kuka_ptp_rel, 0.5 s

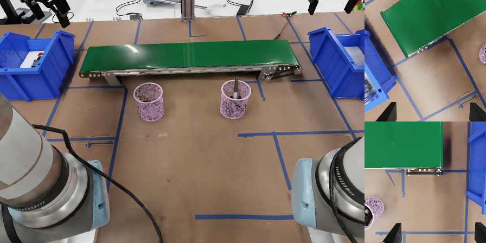R joints 76 -97 104 -101 -89 -14, 479 -353 292, 4 0 -100, 1 -100 0, 89. L joints -74 -84 -104 -80 88 45, 477 360 293, 4 -3 -100, -49 -87 0, 89. Camera -123 23 614, 63 1 -78, -1 -100 -3

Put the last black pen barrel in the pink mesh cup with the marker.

R: GRIP(88.6)
